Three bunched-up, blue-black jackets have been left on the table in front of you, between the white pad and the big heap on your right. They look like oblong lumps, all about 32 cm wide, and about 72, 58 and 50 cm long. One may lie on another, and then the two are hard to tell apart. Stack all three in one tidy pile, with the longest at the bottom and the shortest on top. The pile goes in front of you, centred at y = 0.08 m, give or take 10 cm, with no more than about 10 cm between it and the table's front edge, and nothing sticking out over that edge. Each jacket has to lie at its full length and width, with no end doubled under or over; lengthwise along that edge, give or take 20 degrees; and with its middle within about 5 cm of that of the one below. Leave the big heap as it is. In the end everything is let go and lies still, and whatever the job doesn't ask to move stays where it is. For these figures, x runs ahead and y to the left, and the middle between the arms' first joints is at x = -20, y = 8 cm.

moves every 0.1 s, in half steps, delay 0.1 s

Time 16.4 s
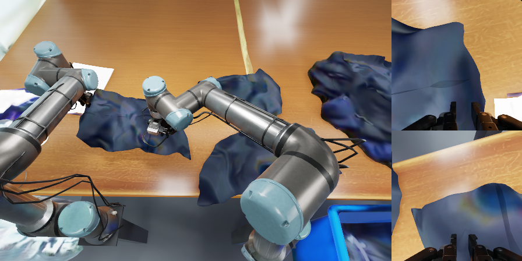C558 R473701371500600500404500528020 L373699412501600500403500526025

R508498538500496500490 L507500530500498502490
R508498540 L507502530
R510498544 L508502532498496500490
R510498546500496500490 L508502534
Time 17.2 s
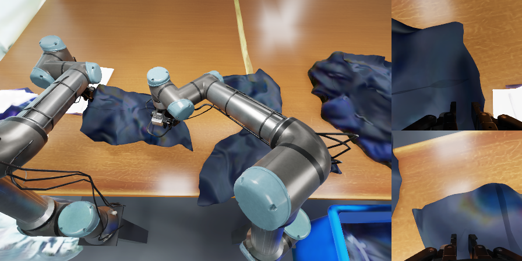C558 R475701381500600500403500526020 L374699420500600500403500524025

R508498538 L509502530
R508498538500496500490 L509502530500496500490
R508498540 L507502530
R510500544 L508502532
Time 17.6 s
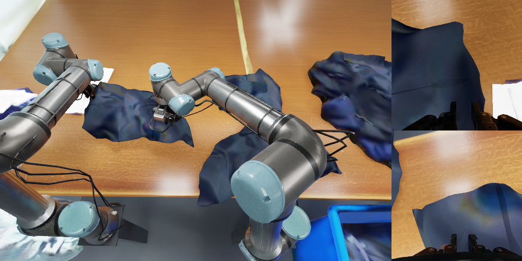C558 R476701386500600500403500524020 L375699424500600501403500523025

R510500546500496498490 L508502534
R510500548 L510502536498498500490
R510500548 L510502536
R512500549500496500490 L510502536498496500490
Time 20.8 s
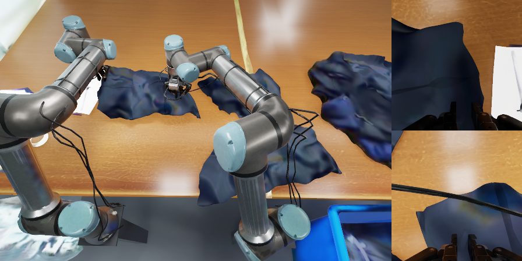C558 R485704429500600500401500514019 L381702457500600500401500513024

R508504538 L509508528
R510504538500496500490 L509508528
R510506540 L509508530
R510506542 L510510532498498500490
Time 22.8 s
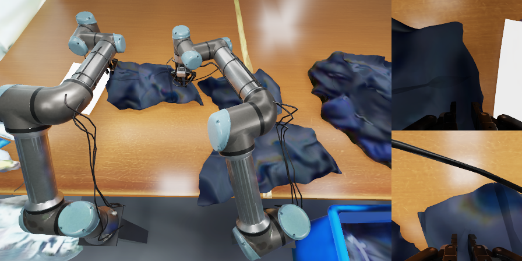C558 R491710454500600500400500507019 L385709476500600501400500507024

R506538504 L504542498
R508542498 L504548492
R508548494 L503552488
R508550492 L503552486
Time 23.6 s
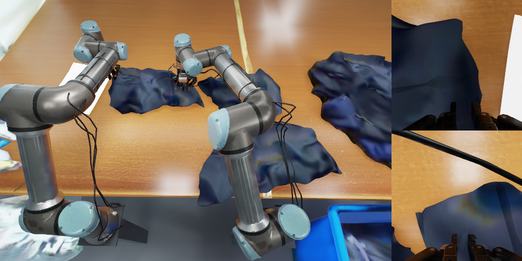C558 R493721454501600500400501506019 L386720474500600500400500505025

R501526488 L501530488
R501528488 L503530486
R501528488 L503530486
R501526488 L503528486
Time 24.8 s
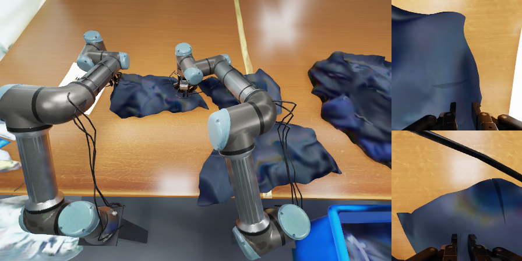C558 R493729451500600501400500506019 L385729471500600500400500505025

R499514488 L502514494
R499514488 L502512494
R499512490 L502512494
R499512490 L502510494
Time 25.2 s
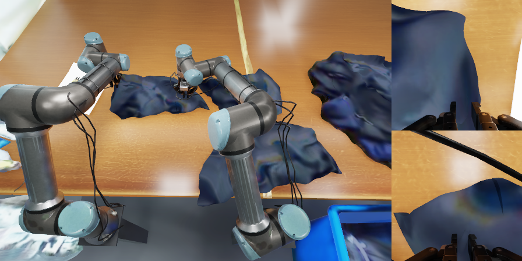C558 R493731451500600501400500506019 L385730470500600500400500505025

R499510490 L502510494
R499512490 L502510496
R499512488 L502510496
R499512488 L502510496
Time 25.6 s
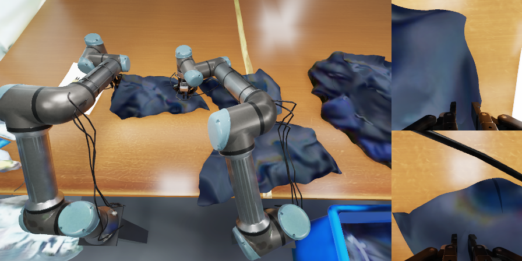C558 R493732451500600501400500506019 L386731470500600500400500505025

R499512488 L500510496
R499512488 L500510494
R499512488 L500512494
R499512488 L500512494
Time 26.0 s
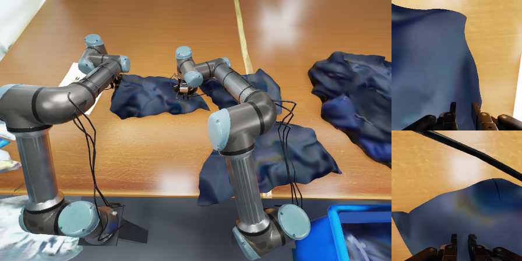C558 R493733450500600501400500506019 L386732469500600500400500505025

R501512488 L500510494
R501510488496498498540 L500508496500498500540
R501508490496498498540 L500506496500498500540
R501506490496498498540 L500504498500498502540
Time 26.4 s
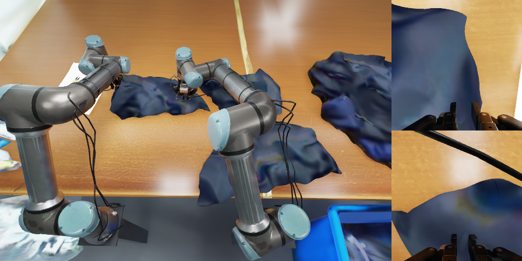C558 R493733450500600501400500506020 L386733469500600500400500505025

R501506490496498498540 L500504498500498502540
R500504494498500500540 L500502498500500502540
R498502498500500500538 L502502496500500500534
R498502498500500500523 L502502496500500500519
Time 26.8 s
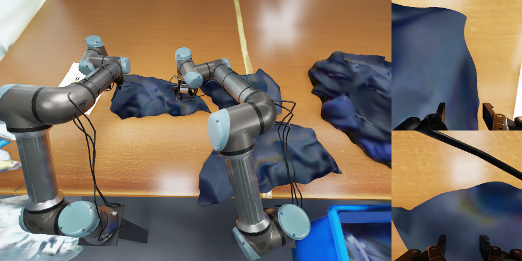C558 R493734449501600499400501505060 L385733469499600501400499504065

R498502498500500500515 L502500498500502500510
R498500500500500500513 L502500498500502500509
R500500500500500500505
hold
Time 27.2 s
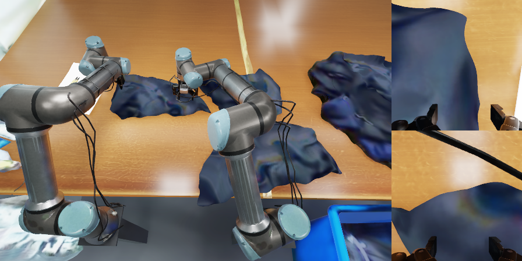C558 R493734449501600499400501505075 L386733468499600500400499505075

hold
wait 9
R500488500 L500488500
R500476500 L500476500
R500464500 L500466500
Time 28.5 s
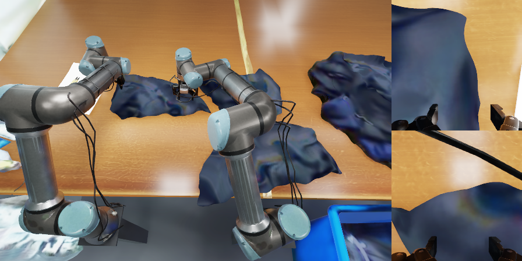C558 R493734449501600499400501505075 L386733469499600500400499505075

R500454500 L500456500
R498446502 L500452500
R498444502 L500450500
R498444500 L500450500
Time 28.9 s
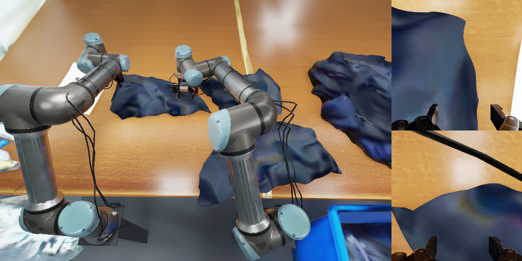C558 R493729449501600499400501505075 L386728469499600500400499505075

R500446500 L500454500
R500446500 L500454500
R500446500 L500452500
R500446500 L500452500
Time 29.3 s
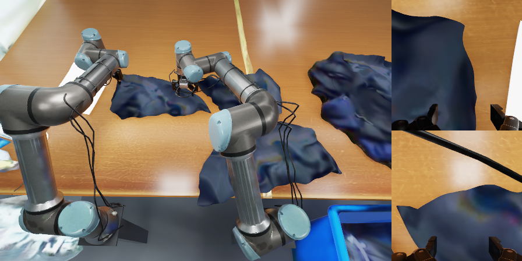C558 R493723449501600499400501505075 L386722469499600500400499505075

R500444500 L500450500
R500444500 L500450500
R500444500 L500450498
R500444500 L500450498
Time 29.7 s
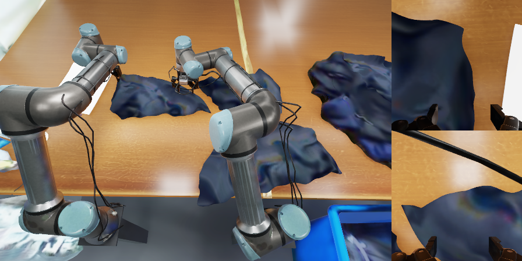C558 R493718449501600499400501505075 L386717469499600500400499505075

R500448500 L500452498
R498458500 L500464500
R498470500 L500476500
R498480500 L500486500
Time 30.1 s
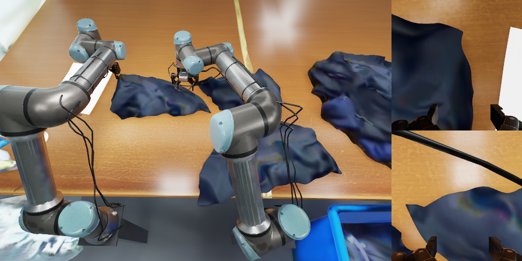C558 R493713449501600499400501505075 L386712469499600500400499505075

R500488500 L500492500
R500490500 L500496498
R500494500
R500496500
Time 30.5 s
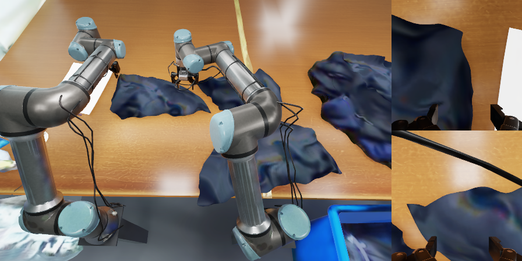C558 R493711449501600499400501505075 L386711469499600501400499505075

hold
hold
R512500501
R546496508500498500500
R601490515500496500500
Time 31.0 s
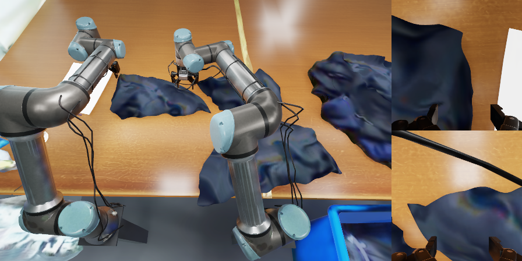C558 R494710449501600499400501505075 L386711469499600500400499505075

R669484520500492500500
R735478514500490500500
R703482510500490500500
R744480494500490500500
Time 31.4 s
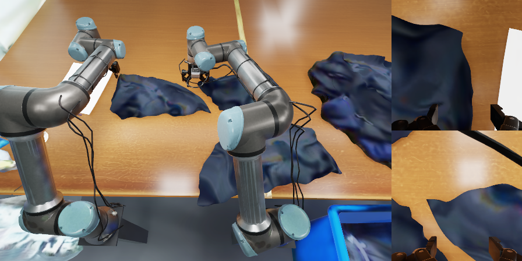C558 R514708451501600499400501502075 L386711469499600501400499505075

R783482472500488500500
R735486472500490500500
R776488444500488500500
R704494452500490500500
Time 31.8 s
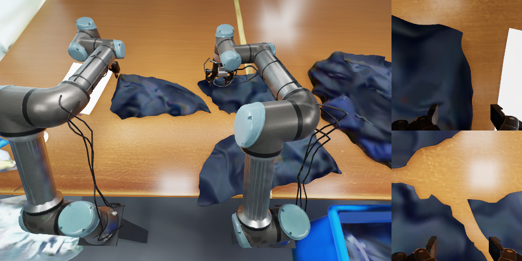C558 R544706449501600499400501497075 L386711469499600501400499505075

R744496422500488500500
R775502384500484500500
R725504399500488500500
R745510364500486502500
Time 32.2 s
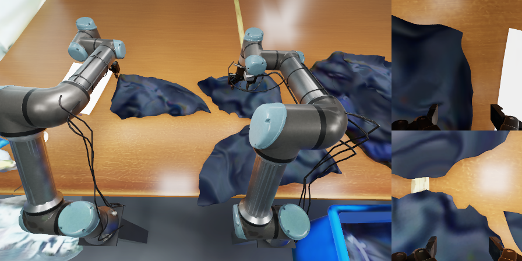C558 R574705439501600500400501492075 L386711469499600501400499505075

R675510393500490500500
R691518358500488502500
R696526328500486500500
R655524356500488500500
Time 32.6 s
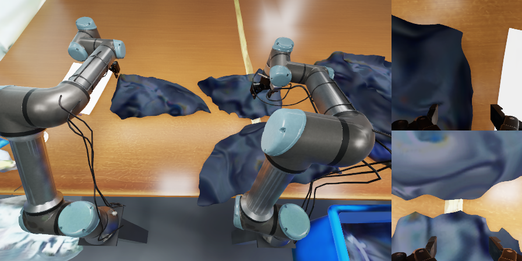C558 R598706424500600500401500487075 L386711469499600501400499505075

R654532334500486500500
R637540325500486500500
R627546315500486500500
R609548318500488500500
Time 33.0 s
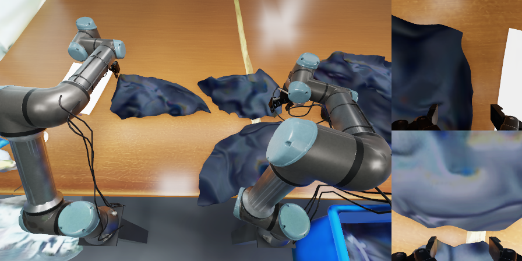C558 R617709404500600500402500481075 L386711469499600501400499505075

R584544342500490500500
R556536381500492500500
R534526422
R518516455
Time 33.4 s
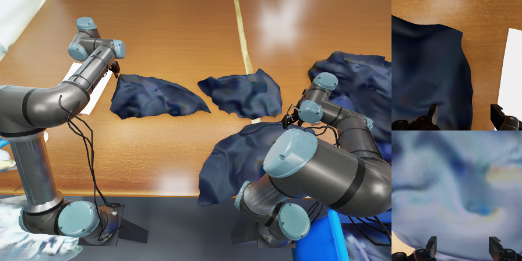C558 R626714386500600500403500477075 L386711469499600501400499505075

R509510476
R503506488
R502504494
R500504498
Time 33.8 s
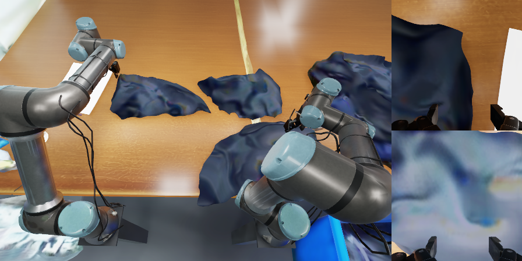C558 R627714383500600500403500476075 L386711469499600501400499505075

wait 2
L510500501
L538500500500498500500
L582500498
L640500493500494500500
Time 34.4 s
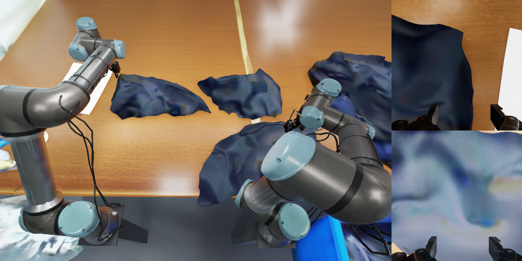C558 R627715383500600500403500476075 L388711469499600500400499505075

L695500484500492500500
L751498469500490500500
L709498472500492500500
L742498454500492500500
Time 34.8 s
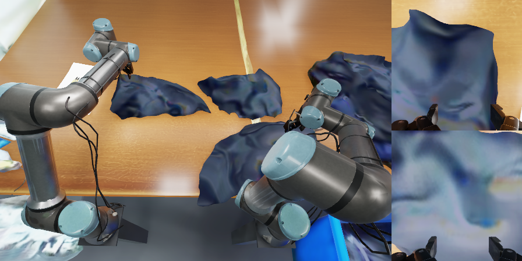C558 R627715383500600500403500476075 L412712467499600500400499502075

L775498430500490500500
L725498439502492500500
L766498411502490500500
L697498428502492498500
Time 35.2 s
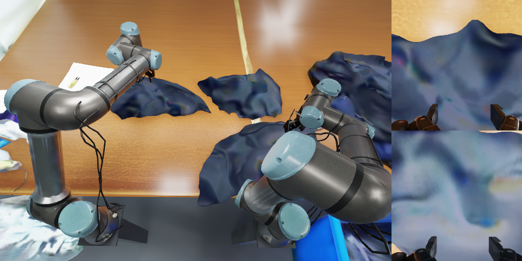C558 R627715383500600500403500476075 L440712460499600500400499498075

L741500396500490498500
L684498417500492498500
L732500376500490500500
L677498401500494500500
